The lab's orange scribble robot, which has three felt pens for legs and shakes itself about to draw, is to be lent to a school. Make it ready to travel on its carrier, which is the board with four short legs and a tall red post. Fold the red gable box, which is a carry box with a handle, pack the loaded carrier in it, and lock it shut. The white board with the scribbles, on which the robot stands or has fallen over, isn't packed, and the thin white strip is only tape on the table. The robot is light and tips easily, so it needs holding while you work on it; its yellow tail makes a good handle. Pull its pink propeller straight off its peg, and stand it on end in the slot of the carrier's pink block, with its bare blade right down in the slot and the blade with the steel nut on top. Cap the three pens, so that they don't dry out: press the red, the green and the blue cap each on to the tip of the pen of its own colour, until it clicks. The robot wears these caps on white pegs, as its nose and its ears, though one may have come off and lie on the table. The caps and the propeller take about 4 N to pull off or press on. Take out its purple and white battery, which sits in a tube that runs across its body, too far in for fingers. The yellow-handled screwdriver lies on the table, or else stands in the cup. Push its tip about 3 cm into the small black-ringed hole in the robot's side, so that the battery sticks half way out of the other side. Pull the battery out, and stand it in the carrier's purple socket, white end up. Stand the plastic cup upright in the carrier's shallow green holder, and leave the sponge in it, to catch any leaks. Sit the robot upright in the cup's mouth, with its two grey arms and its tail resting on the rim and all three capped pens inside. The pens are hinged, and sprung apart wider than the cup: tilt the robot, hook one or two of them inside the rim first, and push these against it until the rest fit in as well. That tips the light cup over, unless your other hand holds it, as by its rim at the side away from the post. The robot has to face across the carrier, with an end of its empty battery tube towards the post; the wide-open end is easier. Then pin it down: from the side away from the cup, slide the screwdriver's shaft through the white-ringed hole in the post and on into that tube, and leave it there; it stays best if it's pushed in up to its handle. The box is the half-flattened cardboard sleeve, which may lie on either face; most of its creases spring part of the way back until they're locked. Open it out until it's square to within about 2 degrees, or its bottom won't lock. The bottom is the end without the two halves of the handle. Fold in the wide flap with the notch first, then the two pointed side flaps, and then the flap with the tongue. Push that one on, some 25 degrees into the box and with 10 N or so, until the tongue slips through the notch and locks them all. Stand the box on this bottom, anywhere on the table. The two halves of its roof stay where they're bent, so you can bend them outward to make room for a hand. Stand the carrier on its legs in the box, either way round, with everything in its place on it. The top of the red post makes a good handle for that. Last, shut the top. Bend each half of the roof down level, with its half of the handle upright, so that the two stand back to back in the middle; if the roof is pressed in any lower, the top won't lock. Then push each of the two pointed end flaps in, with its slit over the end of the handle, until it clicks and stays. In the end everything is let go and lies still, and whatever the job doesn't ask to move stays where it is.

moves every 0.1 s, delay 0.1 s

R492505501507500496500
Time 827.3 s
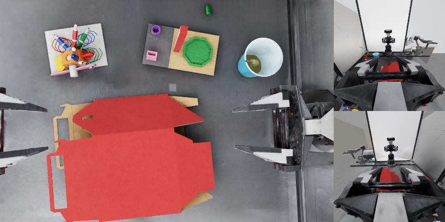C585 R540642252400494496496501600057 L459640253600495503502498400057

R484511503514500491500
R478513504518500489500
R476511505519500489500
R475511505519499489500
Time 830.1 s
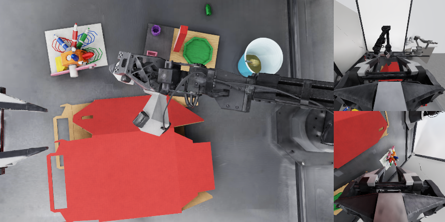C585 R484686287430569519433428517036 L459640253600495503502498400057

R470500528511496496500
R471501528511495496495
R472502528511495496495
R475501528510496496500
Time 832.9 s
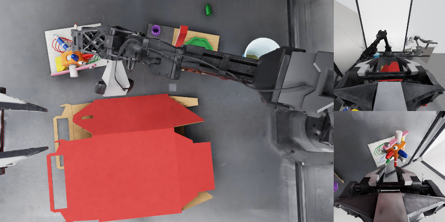C585 R465703311444577530417446485031 L459640253600496503502498400057

R495479501501501504500
R495478501501501505500
R495478501501501505500
R495479501501500504500
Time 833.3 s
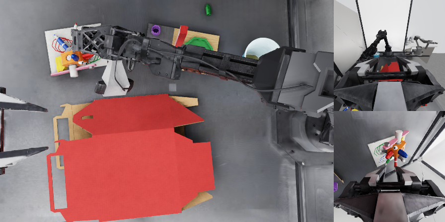C585 R464703311444577531417446485031 L459640253600496503502498400057

R496479500501500504500
R496478501501500504500
R496479500501500504500
R496479501501501504500
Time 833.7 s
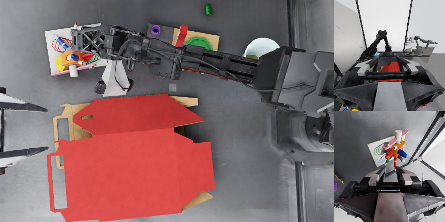C585 R464703311444577531417446485031 L459640253600496503502498400057

R496479500501501504500
R496479500501500504500
R496479500501500504500
R496479499501500504500
R496479500501500504500
R493480500501500504500
R490480500501500504500
R488480501501501505500
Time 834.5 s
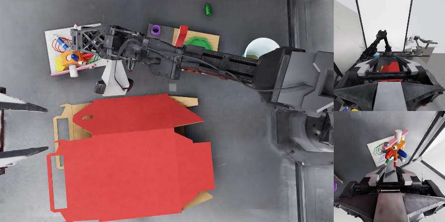C585 R464703311444577531418445485031 L459640253600496503502498400057

R487479501501501505500
R486478502501501505500
R486478501501500505500
R489479499501500505500
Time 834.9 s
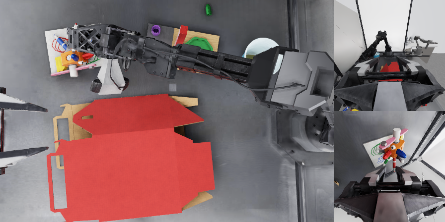C585 R462704312443576531418445485031 L459640253600496503502498400057

R492477499501500505500
R493476498502500505500
R493477498502500504500
R494477498501500504500
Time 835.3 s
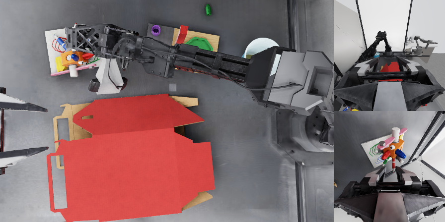C585 R461704312443576532418445485031 L459640253600496503502498400057

R493477497501500504500
R493477497501500505500
R493476497501500505500
R493477497500500505500
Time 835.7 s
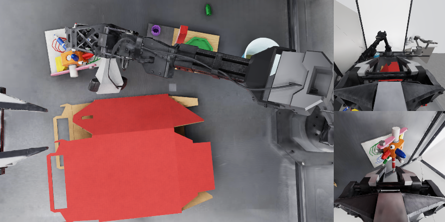C585 R461704313443576532418445485031 L459640253600496503502498400057

R494477497501500504500
R494478497501500504500
R494477497501500504500
R494478497501500504500
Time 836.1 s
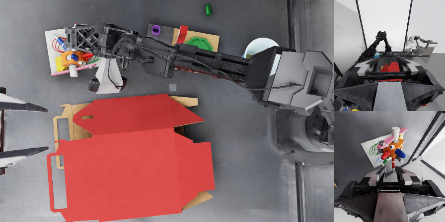C585 R461704313443576532418445485031 L459640253600496503502498400057

R494478497501500504500
R494478497500500504500
R494478496500500504500
R494477497501500504500
R494477497501500504500
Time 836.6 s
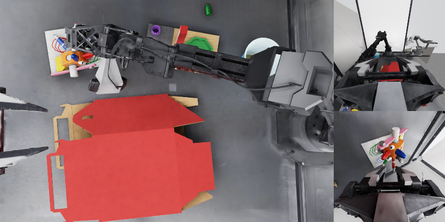C585 R461704312443576532418445486031 L459640253600496503502498400057

R494477497501500504500
R493477497501500505500
R493477497501500505500
R493477497501500504500
R494478497501500504500
R494478497501500504500
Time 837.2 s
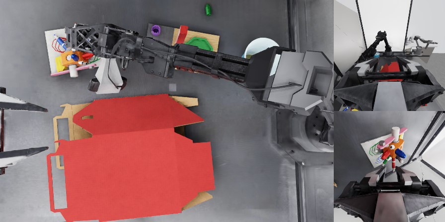C585 R461704313443576532418445486031 L459640253600496503502498400057

R493477496501499505500
R490475495501499506500
R486473495501499506500
R487474495501499506500
R487477495501499505500
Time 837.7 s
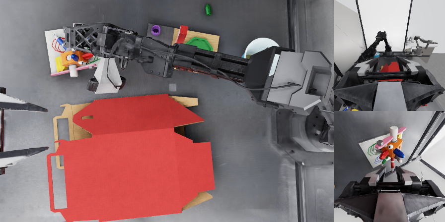C585 R460704313442575532419444485031 L459640253600496503502498400057

R487480496501499505500
R488480496501499505500
R488480497501499505500
R487480498501499505500
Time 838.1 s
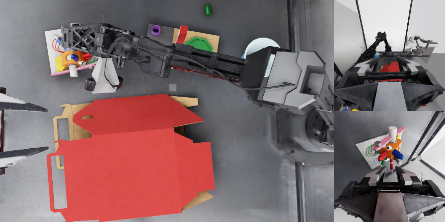C585 R458705313442575532419443485031 L459640253600496503502498400057

R487482498501499504500
R489480498501499504500
R492478498501500504500
R493476497501500505500
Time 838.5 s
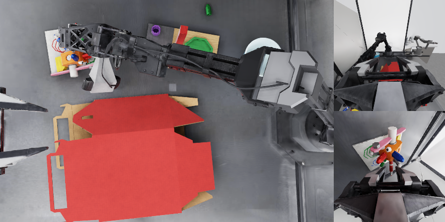C585 R456706313442575531419443485031 L459640253600496503502498400057

R493476497501500505500
R493476497501500505500
R494476497501500504500
R494477497501500504500
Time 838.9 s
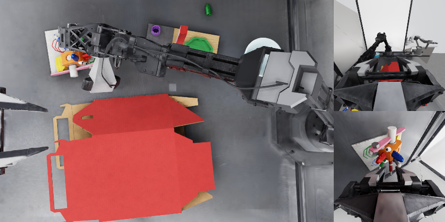C585 R456706313441575532419443484031 L459640253600496503502498400057

R494477497501500504500
R493475497501500505500
R494476496501500504500
R494477496501500504500
R493476496501500504500
R493475496500500505500
R493476496500500505500
R493476496501500505500
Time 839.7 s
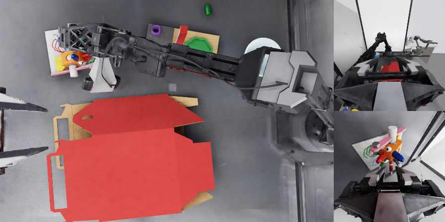C585 R456706314442575532419443484031 L459640253600496503502498400057

R493476497501500504500
R493475496501500504500
R493476496501500505500
R493476496501500505500
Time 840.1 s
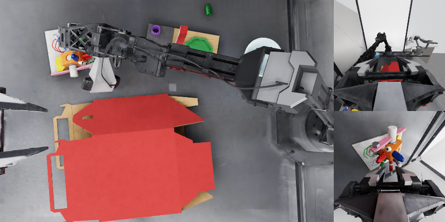C585 R456706314442575532419443485031 L459640253600496503502498400057

R493476496501500505500
R494477495500499504500
R494476495500499504500
R494477496501500504500
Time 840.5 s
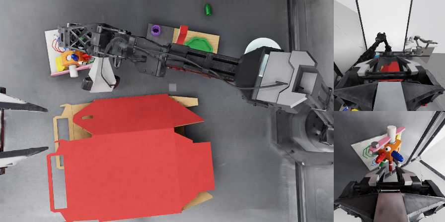C585 R456706314441574532419443485031 L459640253600496503502498400057

R494476497501500504500
R494476496501500504500
R494476496501500504500
R494476496501500505500
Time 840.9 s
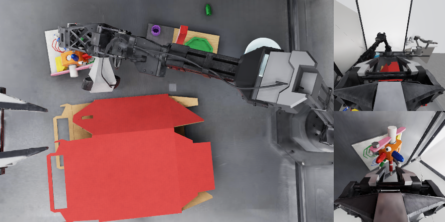C585 R456706314442575532419443484031 L459640253600496503502498400057

R494476496501500505468
R493476496501500505468
R494477495500500504483
R494477495500500504489
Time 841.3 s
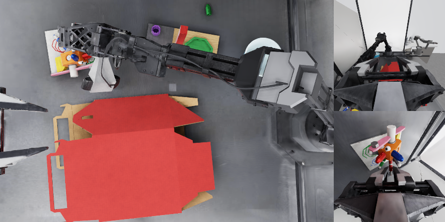C585 R456706314441574532420443484011 L459640253600496503502498400057

R495477495501500504489
R495477496501499504489
R495468495501499504490
R495459496501500504490
R496451496501500504490
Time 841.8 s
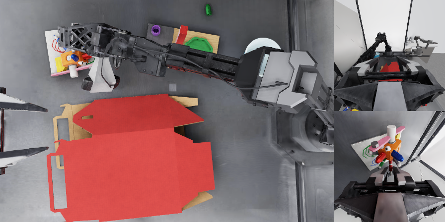C585 R456706314441575532419443485011 L459640253600496503502498400057

R495442496501499505490
R494436496501499507490
R493430497502500508490
R493428498502500508490
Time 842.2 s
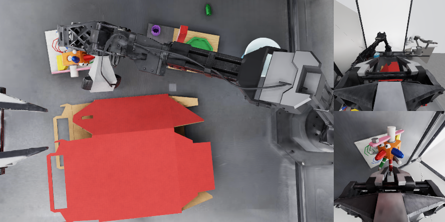C585 R457702313444577531417446485011 L459640253600496503502498400057

R494429498502500508490
R494438497502500508490
R494446497502500509490
R494454497502500508490
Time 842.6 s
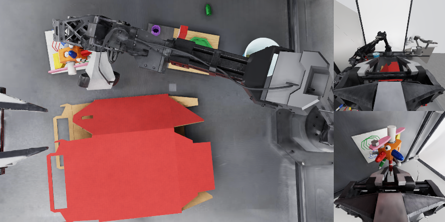C585 R457695313444577531417446485011 L459640253600496503502498400057

R494456497502500508490
R494456497502500508490
R494456497502500508490
R494456497502500508490
R494456497502500508490
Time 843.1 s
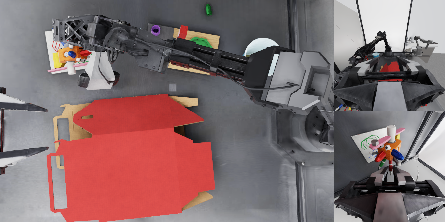C585 R457693313444577531418445485011 L459640253600496503502498400057

R494462497502500507490
R496477497501500504490
R498491497
R499495498
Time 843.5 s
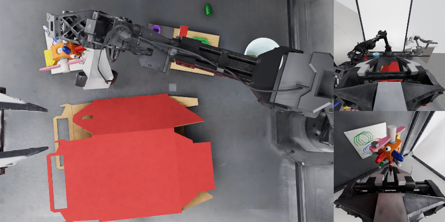C585 R456684313439573532421441484011 L459640253600496503502498400057

R500496499
R500496499
R500496499
R500496499
R500496499
R500497499
R500498499
hold
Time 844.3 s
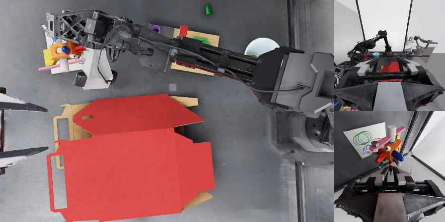C585 R456683313439572532421441484011 L459641253600496503502498400057

hold
hold
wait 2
R505493492493501501490 L500500503502499507500
R510486484486503501490 L501499507505498513500
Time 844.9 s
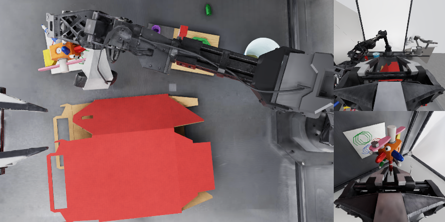C585 R456683312439572532421440485011 L459641253600497503503498400057

R515480479482504501490 L494491509508496514495
R517479478480505501490 L487484509510496511495
R517481478479505501490 L479480507512496507494
R518482479479506501490 L475479505514496504500
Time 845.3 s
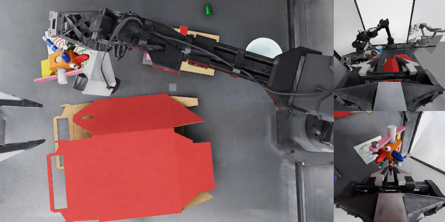C585 R460674304438576519423436501011 L456641256599515507506508401052

R518483480479506501490 L473481503515498501495
R518483481479506501490 L473481501516499499500
R518483481478506501490 L477486502514499499500
R518484480478506500490 L481489502513499500500
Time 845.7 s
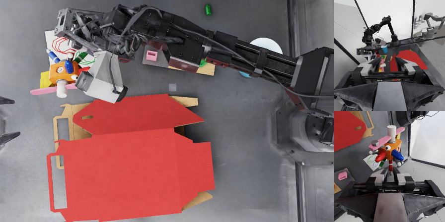C585 R465666295436577504425437521011 L447637258598517513509525404047

R518483480478506500490 L489494504513498500494
R517485478478506500490 L495498505513497501494
R516485480479505501490 L505501507512495502494
R514489483481505500490 L511504506511494503500
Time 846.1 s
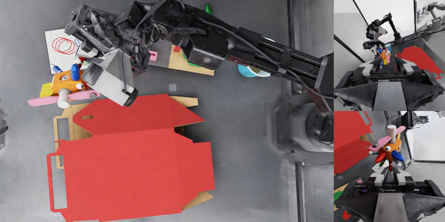C585 R471657286434574489429443541011 L443637259597517518511539409041

R512494488484504500490 L513506506509493504500
R509498491488503499490 L514505502508494503500
R507500494490503499490 L514502500506495501500
R505503496491502498490 L514501499505496500500
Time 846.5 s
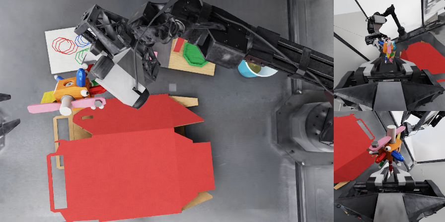C585 R474651281432571480431448551011 L447639261594519527516547413039

R504504497493502498490 L512499500505497500500
R504505499493502498490 L510499500504497500500
R504505498494502499490 L509498500503497500500
R503505499494502499490 L509497500503497500500
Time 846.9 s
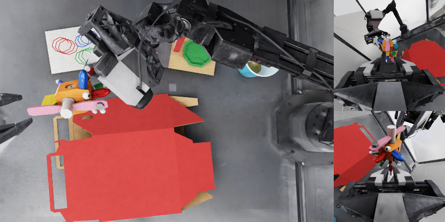C585 R476649279431569476432452556011 L451641262592519533519553417039

R502505499494502499490 L509495499503497499500
R501507500495501498490 L506493499502498498500
R501509502496501498490 L503493498
R500510503497501498490 L502492498
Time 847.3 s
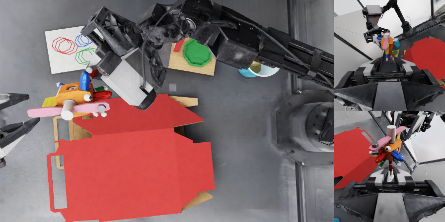C585 R477648277431567474433454558011 L453642262591519537521556420039

R500509503497501498490 L502492498
R500509503497501498490 L501492498
R500510503498501498490 L501493498
R500509504498501498490 L501493498
R500509504 L501493498
R500509504 L501493498
R500509504 L501493498
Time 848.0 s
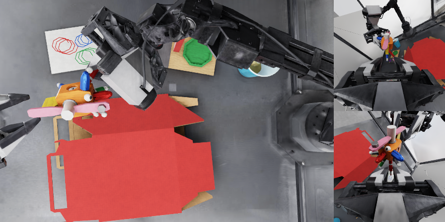C585 R477648277431567474433454559011 L454642262591519537521556420039

R500509504 L501494499
R500509503 L500496500
R499509502 L500497500
R498508500 L500497500
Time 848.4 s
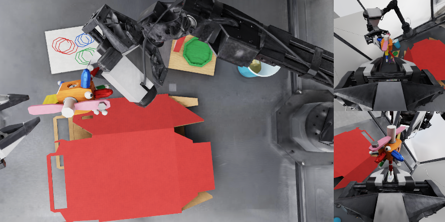C585 R477648278431567474434455559011 L454641262591518537522556420039

R499507500 L500497500
R499507500 L500497500
R498508500 L500497499
R498508500 L500497499
R499508500 L500497500
R499507500 L501497500
R498508500 L500497500
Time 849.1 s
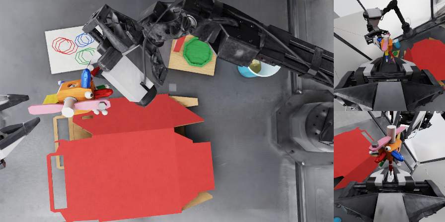C585 R477648278431568474433455560011 L454641262591518537521556420039

R498508500 L500497500
R498508500 L500497501
R499507500 L500497500
R499507500 L500497500
R498506500 L500497501
R498506500 L501497500
R498506500 L500497500
R498506500 L500497501
R498506500 L500497501
R498506500 L508496504
R498506500 L514494507501500500500
R498506500 L512495508
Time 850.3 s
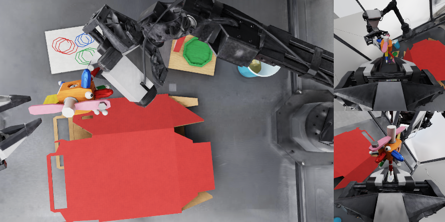C585 R477648278431568474433455560011 L455641262592518536521556420039

R498506500 L511496507
R498506500 L512497505
R498506500 L512497506501500500500
R498506500 L508496505
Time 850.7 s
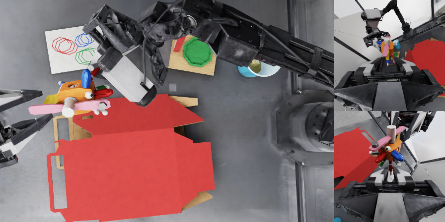C585 R477648278431568474433455560011 L459641263591518536520557420039

R498506500 L506497504
R498506500 L506497504
R498506500 L507497505
R498506500 L507498506
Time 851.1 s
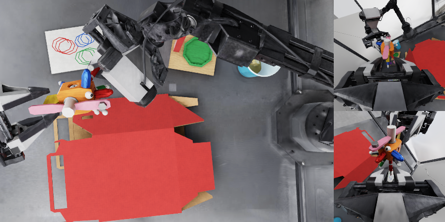C585 R477648278431568474433455560011 L462641265591519536520558421039

R498506500 L507498505
R498506500 L504496504
R498506500 L501495503
R499505500 L499496502
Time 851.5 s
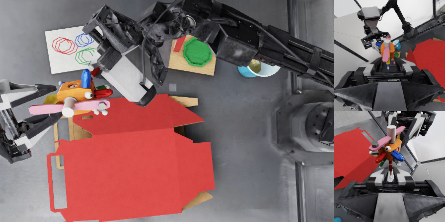C585 R477649278431568474433456560011 L465642266591519536519558421039

R499503500 L499496502
L499496502
L499496501
L499496502
L499496501
L499496501
L499496501
L499496502
L499496502
L500496501
L500496501
L499497502
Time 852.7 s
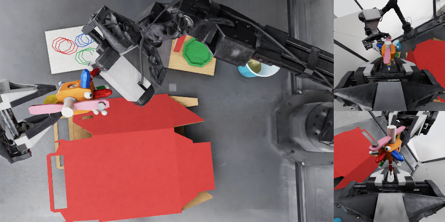C585 R477650278432568473433456560011 L465641266591519536520558421039

L499497501
L499497501
L499497501
L499497501
L499497501
L499497501
L500497501
L499497501
L499497501
L500498501
L500498501
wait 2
L499501501
L497503502
L498503502500500500461
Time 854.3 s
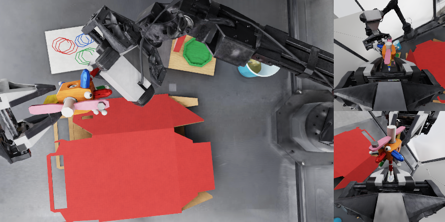C585 R477650278432568473433456560011 L465641266592518536520557420039

L498504502500499501461
L498504503500499501476
R500500497 L498504502501499501489
L498504502501499501489
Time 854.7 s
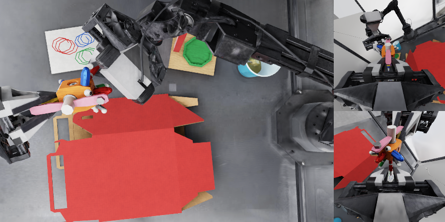C585 R477650279431568474433456561011 L464640266592517536520557420012

R500500498 L498504502501499501489
R500500498 L498504502
R500500498 L498504503
L498504503
L498504503
L498504503
L498504503
L498504503
L498504503
L499504502
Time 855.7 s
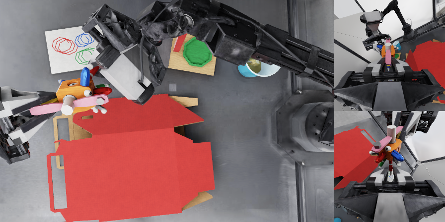C585 R477650279431568474434456560011 L464640266592517536520557420012

L499504502
L499504502
R500500498499500500518 L499503502
R500500498499500500518 L499504502
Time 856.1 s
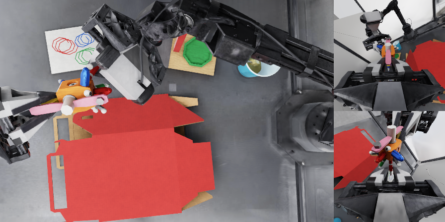C585 R477650279432568474433456560013 L464641266592517536520557421012

R500500500500500500513 L499503502
R500500504
R500500504
R500500504
R500500504
R510490508
R520480511
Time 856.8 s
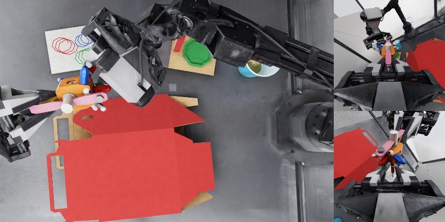C585 R477650277432568473432457560028 L464641266591518537521557421012

R527468512498502500500 L500499501
R529463513496504500500 L500498502499499499490
R520473512496504500500
R517469506495505500500 L500496501499498499490
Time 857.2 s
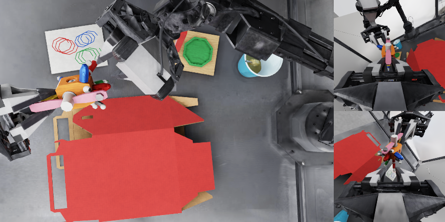C585 R484642279433569471432460561028 L464642267591518538522557421012

R517464502493507500500 L500495503500497498490
R517461501494507500500 L501494503499497498490
R508461494498508504500 L502492505499496497490
R499462488501510507500 L502490507499494496490
